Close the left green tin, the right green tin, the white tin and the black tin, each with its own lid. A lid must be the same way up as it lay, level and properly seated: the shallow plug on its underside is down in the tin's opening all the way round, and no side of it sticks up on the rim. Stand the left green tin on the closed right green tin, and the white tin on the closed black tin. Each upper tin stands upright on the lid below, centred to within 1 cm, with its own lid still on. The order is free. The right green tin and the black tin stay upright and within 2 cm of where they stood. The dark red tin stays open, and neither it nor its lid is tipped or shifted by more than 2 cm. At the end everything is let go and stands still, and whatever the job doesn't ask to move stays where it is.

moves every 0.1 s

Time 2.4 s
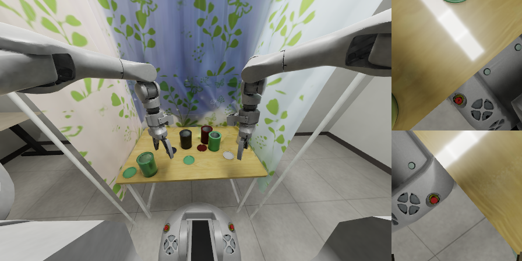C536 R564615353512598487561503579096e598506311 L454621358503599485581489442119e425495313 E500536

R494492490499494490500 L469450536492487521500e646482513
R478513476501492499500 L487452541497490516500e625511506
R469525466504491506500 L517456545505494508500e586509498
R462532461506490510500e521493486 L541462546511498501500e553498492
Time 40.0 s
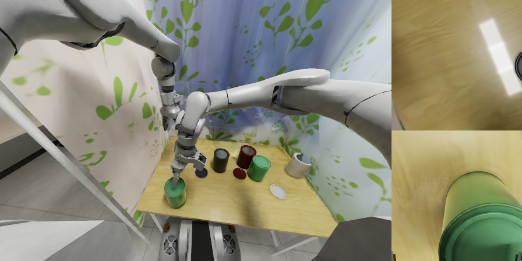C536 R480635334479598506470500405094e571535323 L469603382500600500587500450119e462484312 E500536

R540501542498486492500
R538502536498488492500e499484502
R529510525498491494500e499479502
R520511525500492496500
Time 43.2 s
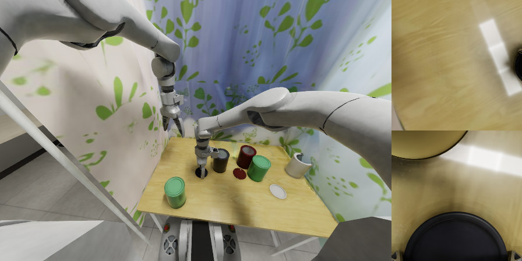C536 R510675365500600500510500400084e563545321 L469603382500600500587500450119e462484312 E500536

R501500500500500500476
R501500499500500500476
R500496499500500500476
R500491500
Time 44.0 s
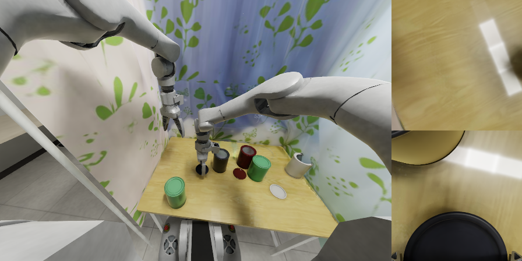C536 R511661364500600499510499401084e566535323 L469603382500600500587500450119e462484312 E500536

R499432506
R499433506
R503444506
R506454507
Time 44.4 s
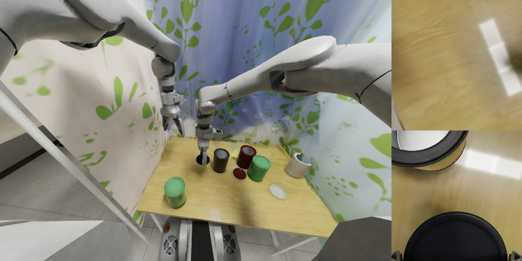C536 R512639365500600499510499401084e571520323 L469603382500600500587500450119e462484312 E500536

R515471508
R521483510
R537493515
R547497518
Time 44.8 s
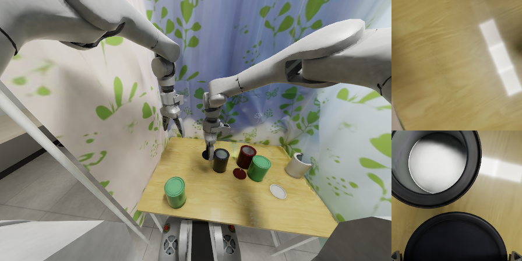C536 R524634369500600499510499400084e578514321 L469603382500600500587500450119e462484312 E500536

R549498518
R546497517
R535501514
R526505512
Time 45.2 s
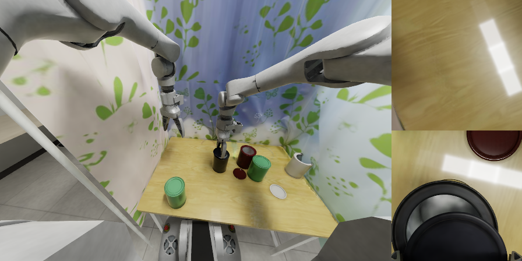C536 R539635374500600500510500400084e588514319 L469603382500600500587500450119e462484312 E500536

R514509507e504498498
R508513502e499500500
R499508503
R498505502
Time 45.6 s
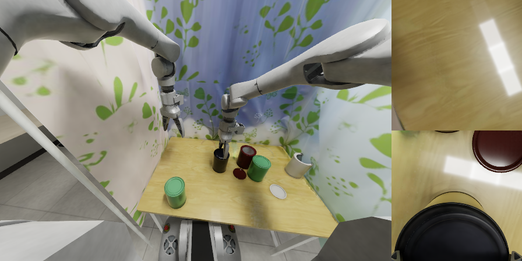C536 R544639376500600500510500400084e589514318 L469603382500600500587500450119e462484312 E500536

R499504499
hold
hold
hold
hold
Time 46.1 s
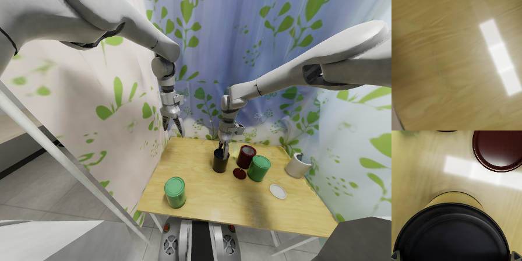C536 R544639376500600500510500400084e588515318 L469603382500600500587500450119e462484312 E500536

R499501500500500500514
R500502500500500500513
R499502503500500500511
R499502505
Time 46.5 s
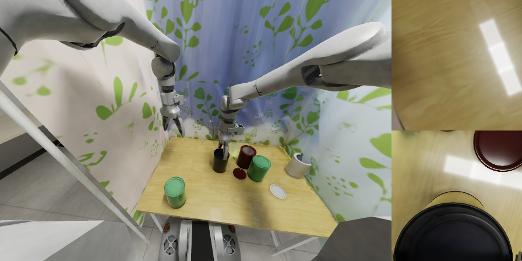C536 R544640377500600500510500400094e588515319 L469603382500600500587500450119e462484312 E500536

R498501506
R498500506
R499499506
R499499506e493496502
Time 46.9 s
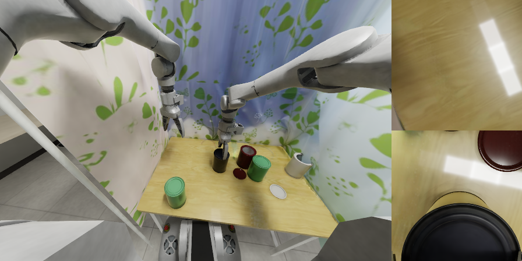C536 R544641378500600499509499400094e587516319 L469603382500600500587500450119e462484312 E500536

R498498504e494493501
R498494504
R499488503
R500482502
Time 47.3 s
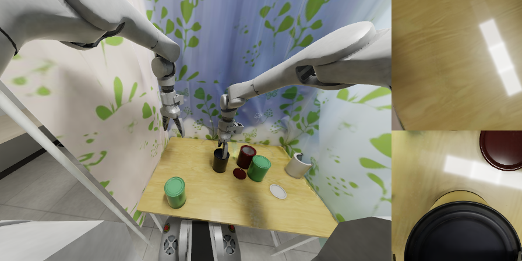C536 R543639379500600500510500400094e586514319 L469603382500600500587500450119e462484312 E500536

R500486502
R500492502
R500497501
R500497501
R501497501
R501497501
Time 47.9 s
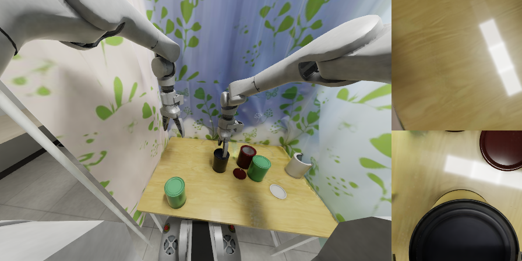C536 R543636379500600500510500400094e586512319 L469603382500600500587500450119e462484312 E500536

R500498501
hold
hold
R510499499500501498525
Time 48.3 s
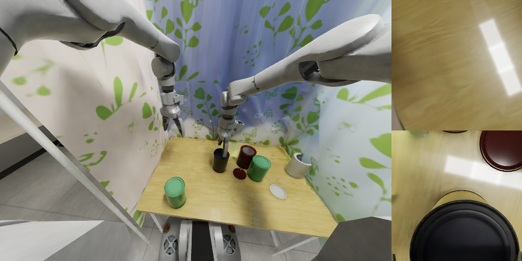C536 R543636379500600500510500400099e586512319 L469603382500600500587500450119e462484312 E500536

R521498498501501496525
R541498496501502492515
R555496497501503489500
R566495497501503487500
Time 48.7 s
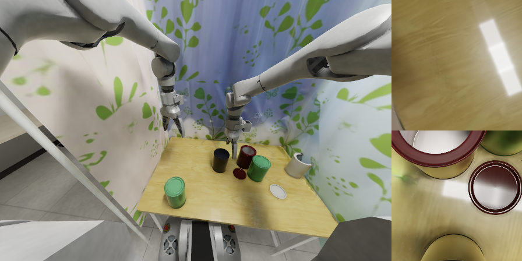C536 R561636377512599500506499400118e589508317 L469603382500600500587500450119e462484312 E500536

R571495495501503486500
R572494494501503486500e506484493
R572494494502503486500e504485494
R569493496502503486500
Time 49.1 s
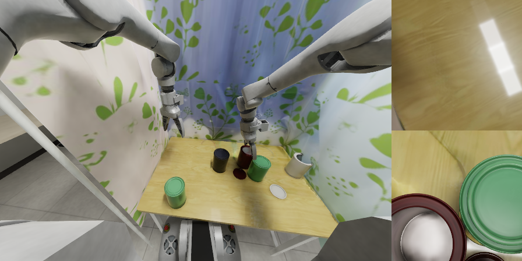C536 R590634374532595500501500400118e592503315 L469603382500600500587500450119e462484312 E500536

R570494495501503486500
R572494495500503485500
R571495494500503485500
R572496494500503485500
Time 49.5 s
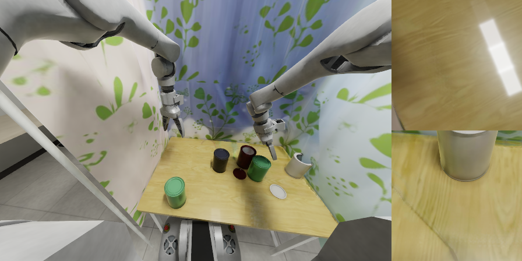C536 R619631371550586498496500400118e594504314 L469603382500600500587500450119e462484312 E500536

R572498493499503486500
R571498493499503486500e511520499
R569498492498503486500e512524499
R561501490498504488500
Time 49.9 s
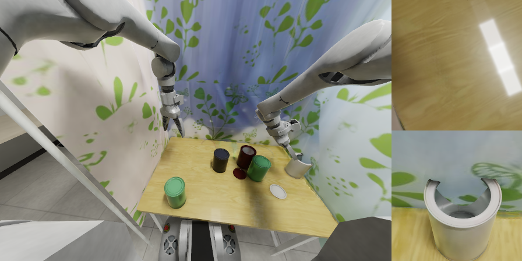C536 R647629369566575495491500400118e598509313 L469603382500600500587500450119e462484312 E500536

R552501491499503490500
R537501494499502493500
R528501496499501494500
R515502498499500497500e507512497
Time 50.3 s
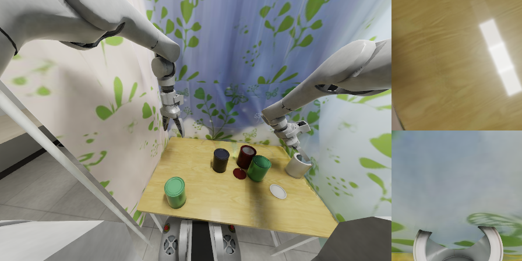C536 R660629367572569492488501401118e599514313 L469603382500600500587500450119e462484312 E500536

R505502499e507508497
R501503498
R500502499
R499502501
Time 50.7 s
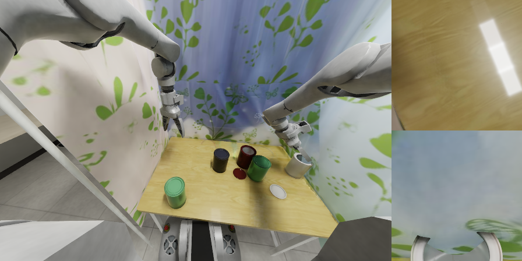C536 R662629366572568491488500401118e601516313 L469603382500600500587500450119e462484312 E500536

R499502501
hold
hold
hold
R505509499
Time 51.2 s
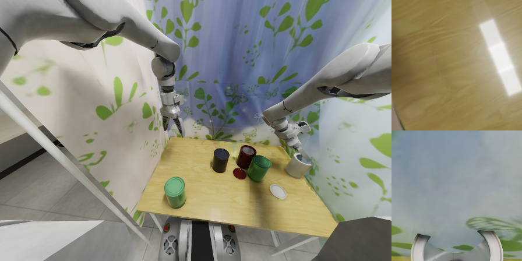C536 R662629367573568492489500401118e601517313 L469603382500600500587500450119e462484312 E500536

R510517498
R514527497
R516532497
R514528496e508529494
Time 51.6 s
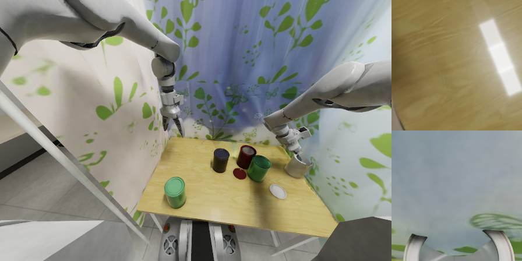C536 R667637366573568492488501401118e602524312 L469603382500600500587500450119e462484312 E500536

R510521496e508524494
R508513493
R505508495
R500500500 B500500500
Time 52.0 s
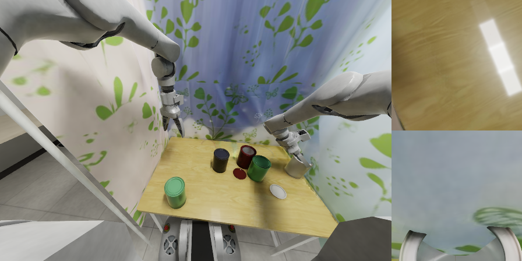C536 R669642366573568493489501401118e603529311 L469603382500600500587500450119e462484312 E500536

R500500500
hold
hold
hold
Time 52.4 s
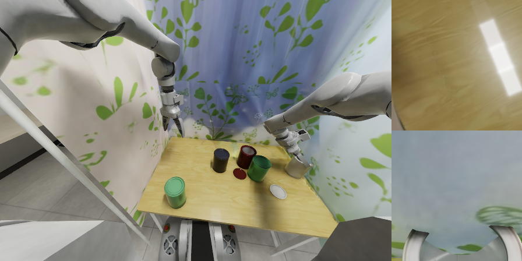C536 R668642367573568492489501401119e603530311 L469603382500600500587500450119e462484312 E500536

hold
R501502497500500500494
R501502497500500500494
R501503496
R501502496
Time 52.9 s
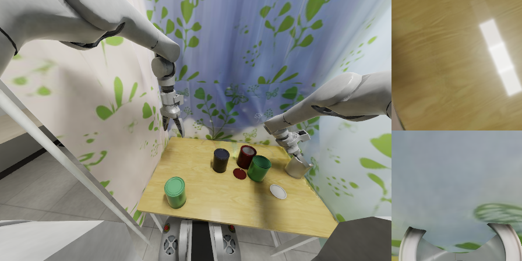C536 R668643366572569492489500401113e603530311 L469603382500600500587500450119e462484312 E500536

R501503496
R501503496
R501502497
R501501498
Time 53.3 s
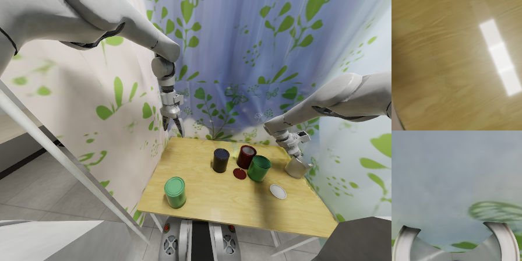C536 R668644365572569492489500401113e604530311 L469603382500600500587500450119e462484312 E500536

hold
hold
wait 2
R500500500500500500461
R500500500500500500461
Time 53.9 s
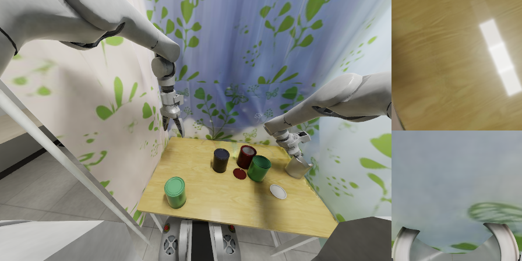C536 R669644365573568492489500401098e604530311 L469603382500600500587500450119e462484312 E500536

R500500500499500500476
R500500500499500500476
R498499500500499500476
R497498500
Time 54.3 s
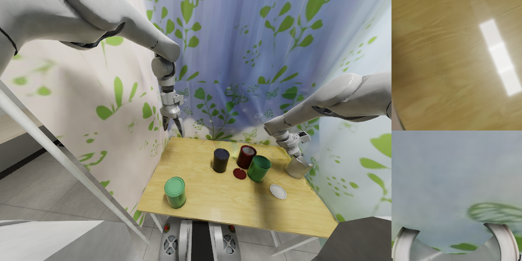C536 R669644365573568492489500401098e604530311 L469603382500600500587500450119e462484312 E500536

R493497501
R491496502
R491496503
R492495504
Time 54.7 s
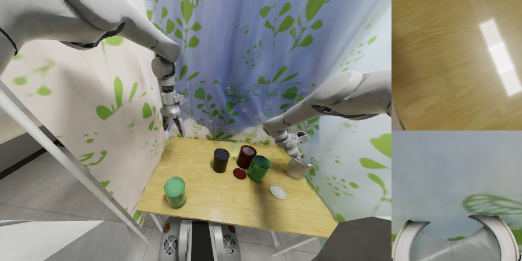C536 R666643364573568492490499401098e603529311 L469603382500600500587500450119e462484312 E500536

R492495505
R492496505
R492496505
R492496505
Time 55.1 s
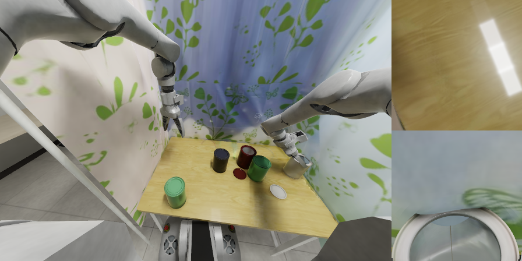C536 R664643364573568492490499401098e602528312 L469603382500600500587500450119e462484312 E500536

R493496505
R496497504
R497497504
R498497504
R498497504
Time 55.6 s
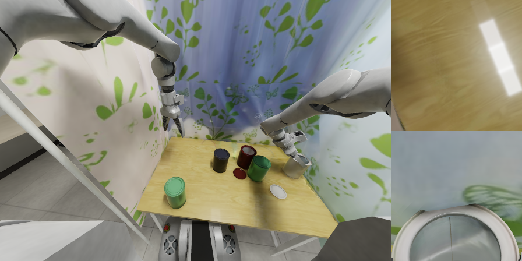C536 R663643365573568492490499401098e602528312 L469603382500600500587500450119e462484312 E500536

R498497504
R498498503
R499499502
hold
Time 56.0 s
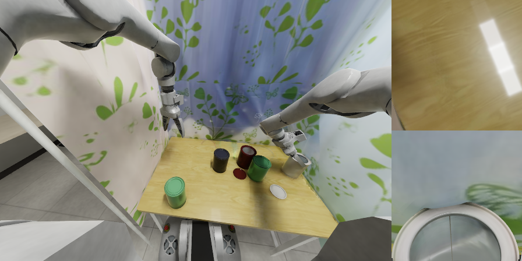C536 R662642365573568492490500401098e601528312 L469603382500600500587500450119e462484312 E500536

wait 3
R495499501
R491499502
R478498503
R468497503
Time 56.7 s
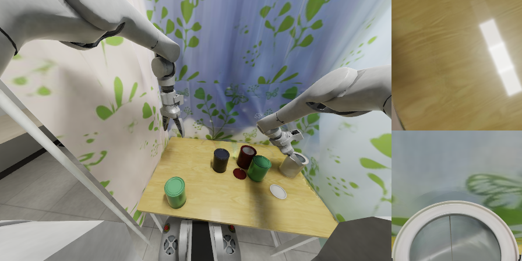C536 R659642366573568492489500401099e600528313 L469603382500600500587500450119e462484312 E500536

R465489504
R467481504
R474466505
R481454505
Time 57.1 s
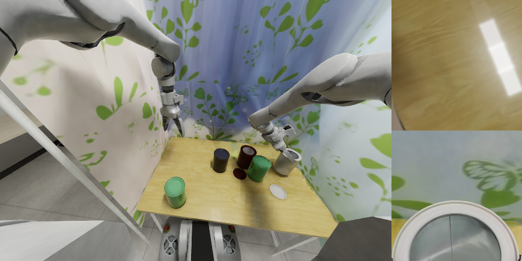C536 R645632367572569492489500401099e595519316 L469603382500600500587500450119e462484312 E500536

R487442504
R490435503e489445495
R488441504e485449495
R483449508501497499490
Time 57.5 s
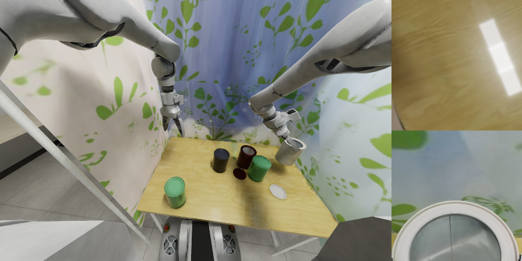C536 R639610368572569492489500401099e591501314 L469603382500600500587500450119e462484312 E500536

R476465505500494500490
R470475502499493500490
R454487503500489500490e474476500
R444494505500486499490e466479502
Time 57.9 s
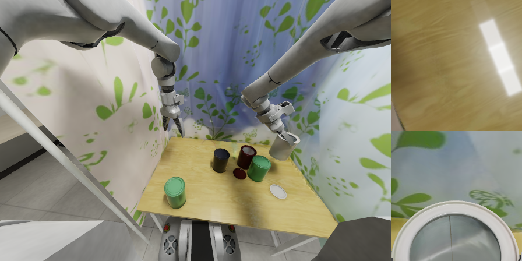C536 R624602369572569500501500400099e584491313 L469603382500600500587500450119e462484312 E500536

R436496506500484499490
R434497506500483499490
R434499504500483499490
R434499504500483499490e456488498
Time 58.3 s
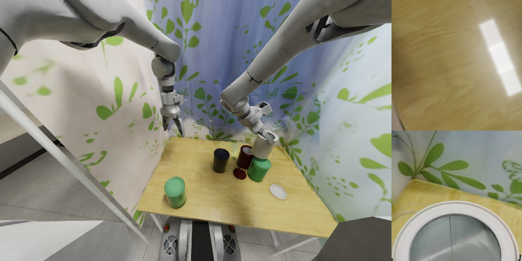C536 R597602372571569517523500403099e570487314 L469603382500600500587500450119e462484312 E500536

R435499504500483499490e453488496
R431498507500482499490
R432499505500483499490
R434500505500483499490
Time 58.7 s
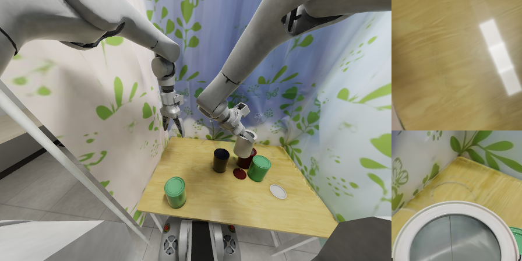C536 R569602374565569533545500411099e554484313 L469603382500600500587500450119e462484312 E500536

R438500505500484499490
R441500505500485499490
R452504505500487500490
R462509504500490500490
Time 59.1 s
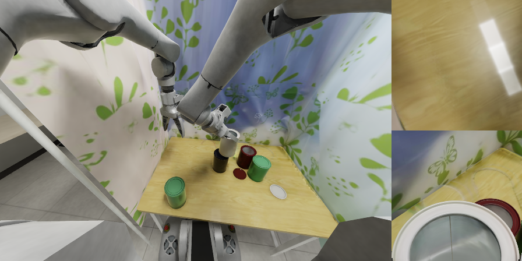C536 R549602375558568544560500420099e545485311 L469603382500600500587500450119e462484312 E500536

R477513502500494500490
R486516500499496499490
R494513500
R498510500
